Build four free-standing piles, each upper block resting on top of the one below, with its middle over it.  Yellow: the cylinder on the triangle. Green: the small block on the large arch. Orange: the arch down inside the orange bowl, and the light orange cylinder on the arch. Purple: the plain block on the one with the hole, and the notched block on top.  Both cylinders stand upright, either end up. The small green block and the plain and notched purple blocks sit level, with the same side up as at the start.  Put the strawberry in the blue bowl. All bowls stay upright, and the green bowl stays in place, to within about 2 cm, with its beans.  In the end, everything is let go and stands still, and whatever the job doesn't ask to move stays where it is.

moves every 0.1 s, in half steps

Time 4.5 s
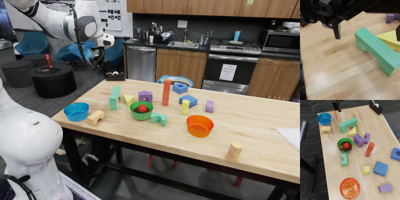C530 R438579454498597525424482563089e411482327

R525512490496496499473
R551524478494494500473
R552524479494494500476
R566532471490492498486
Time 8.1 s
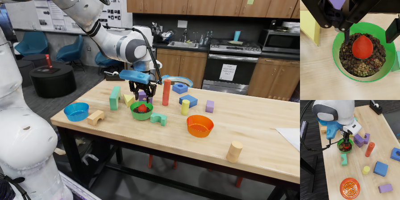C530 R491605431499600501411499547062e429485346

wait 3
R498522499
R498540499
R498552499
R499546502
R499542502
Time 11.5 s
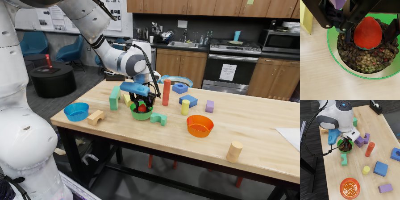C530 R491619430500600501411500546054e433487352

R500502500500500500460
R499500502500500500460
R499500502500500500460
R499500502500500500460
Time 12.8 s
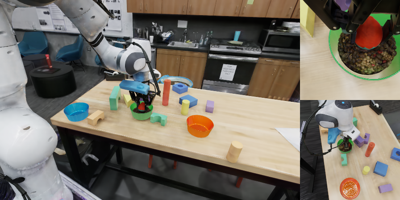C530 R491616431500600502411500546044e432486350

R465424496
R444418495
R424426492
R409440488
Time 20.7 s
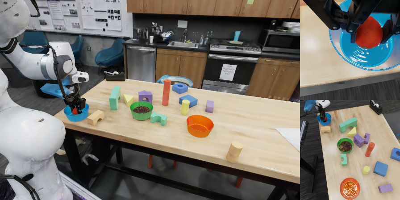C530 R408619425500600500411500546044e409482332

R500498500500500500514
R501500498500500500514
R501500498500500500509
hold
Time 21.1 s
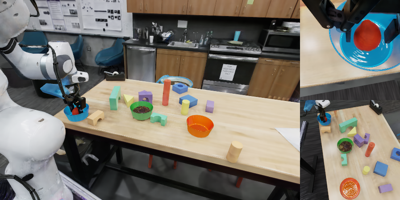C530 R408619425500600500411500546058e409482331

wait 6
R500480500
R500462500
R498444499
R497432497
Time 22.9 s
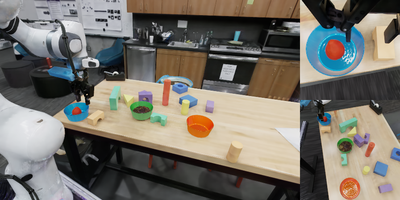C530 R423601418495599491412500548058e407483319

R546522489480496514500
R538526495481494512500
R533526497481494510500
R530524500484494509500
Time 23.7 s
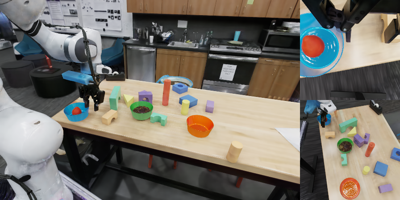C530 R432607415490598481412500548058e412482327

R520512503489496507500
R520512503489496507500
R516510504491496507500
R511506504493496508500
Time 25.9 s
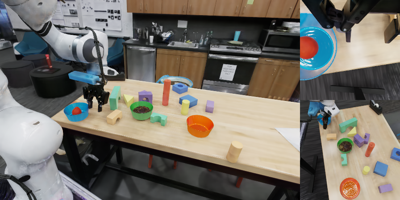C530 R436608415487597477411499546058e414482332

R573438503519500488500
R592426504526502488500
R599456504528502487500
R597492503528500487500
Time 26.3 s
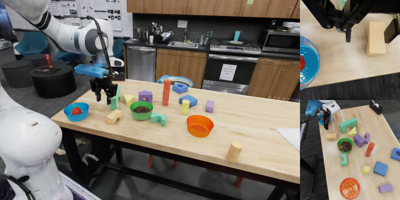C530 R448598417493599488412499547058e412482324

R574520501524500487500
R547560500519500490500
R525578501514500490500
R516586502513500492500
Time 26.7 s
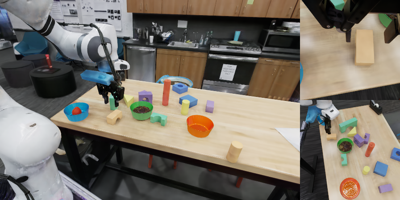C530 R456603417498600497412500547058e412482323

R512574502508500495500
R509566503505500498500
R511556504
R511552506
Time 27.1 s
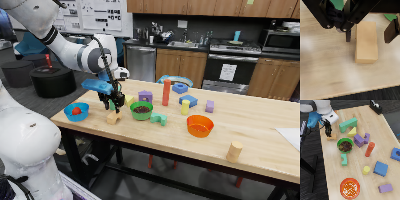C530 R456611416499600499412500547058e414482327

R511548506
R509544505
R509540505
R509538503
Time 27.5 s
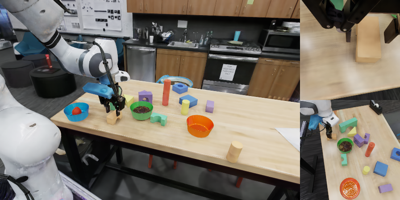C530 R456615416499600499412500547058e415482330

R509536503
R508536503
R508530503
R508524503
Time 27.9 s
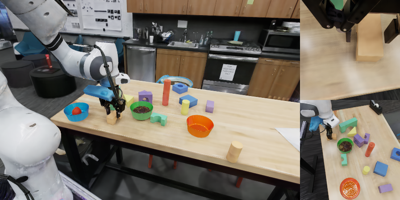C530 R456618416499600499412500547058e417482332

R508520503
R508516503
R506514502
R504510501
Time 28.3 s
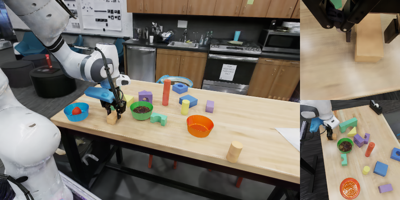C530 R457619417499600500412500547058e417482333

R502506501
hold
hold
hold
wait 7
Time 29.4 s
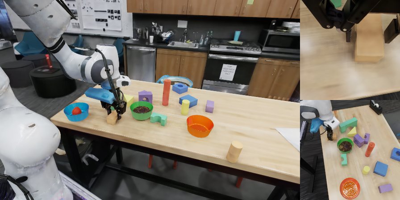C530 R457620417500600500412500547058e418482334

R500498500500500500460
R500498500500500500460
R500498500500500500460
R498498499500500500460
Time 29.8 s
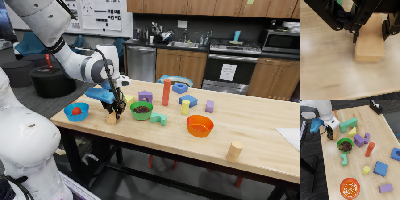C530 R457620417500600500412500547034e418482334

R498498499500500500464
R500498500500500500468
R500498500500500500468
R498498499500500500468
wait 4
R498480499
R499460497
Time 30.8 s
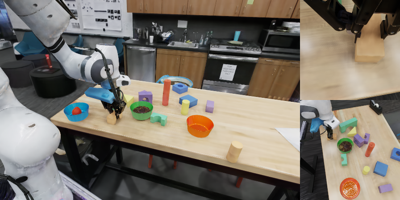C530 R457619417500600500412500547032e417482333

R506432496
R514412497
R546394489
R576386483
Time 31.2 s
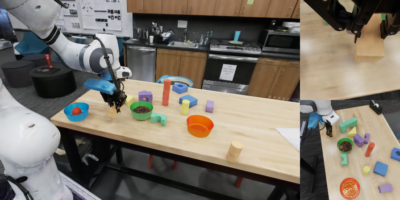C530 R460608417501600500411500546032e413482326

R595406477
R602430477
R597454480
R572474488
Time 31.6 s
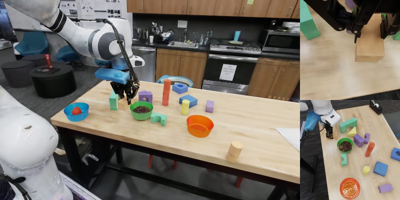C530 R474596413501600502412500547032e412483322

R572484490
R580490491
R593494489
R581498493
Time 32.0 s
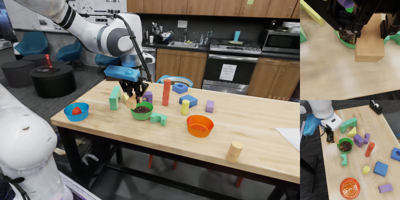C530 R485593410501600503412500547032e414482323

R586502493494500504490
R590504492494500504490
R599504491495500502490
R584506492494500504490
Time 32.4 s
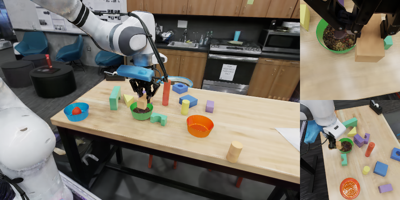C530 R496591408502600503412500547032e418482326

R588508491494498504490
R592508493494498504490
R601508490494500504490
R586510493494500504490
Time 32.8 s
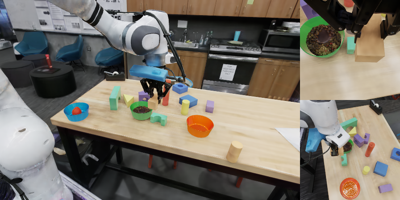C530 R508590405502600502412500547032e422482331

R587514493496500505490
R591516495
R601516492
R584518496496500505490
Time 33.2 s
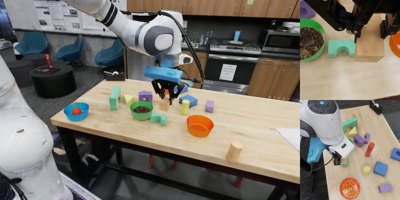C530 R520590402502600502411501546032e428483335

R586520497498500506490
R590522498498500506490
R599524495498502506490
R586522497498502506490
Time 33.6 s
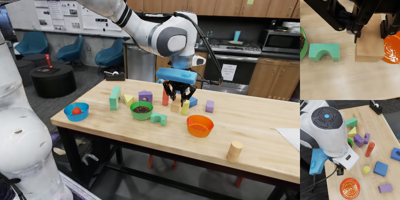C530 R532591400503600501411502546032e434485340

R588528498497502508490
R590532498497500508490
R594534498498500506490
R585534499
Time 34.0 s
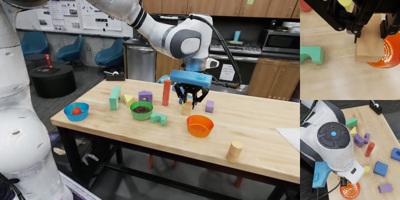C530 R543593398502600501411501546032e441487345

R572542500
R560546505
R549548505
R542546507
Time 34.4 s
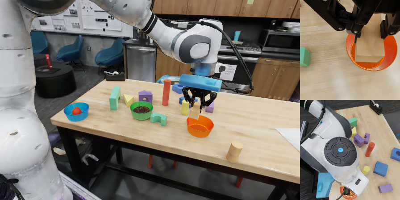C530 R550597396501600500411501546032e447490349

R538542507
R535538508
R533534508
R531532507
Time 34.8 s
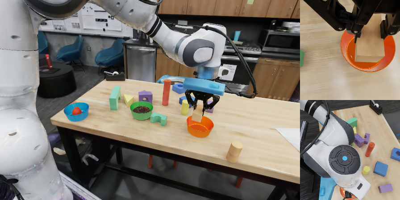C530 R553600396501600500411501546032e450492351

R531532507
R530532506
R527530508
R523526508
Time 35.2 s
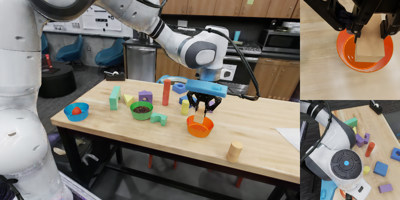C530 R555601396500600500411500546032e451493352

R520524509
R517522511
R516520510
R516520510
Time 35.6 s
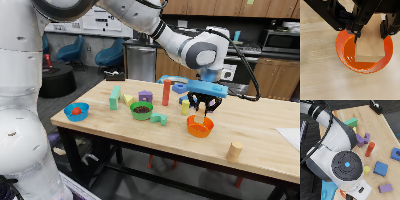C530 R556602396500600500411500546032e452494353

R514518507
R512514507
R507508505
R503502503
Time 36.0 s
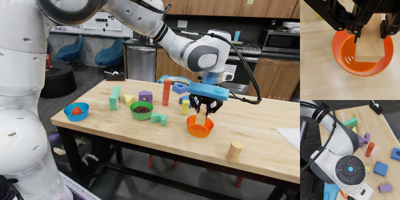C530 R558605397500600500412500547032e454495354

hold
R496494501
R496496501
R494496500
R494498500
R494498500
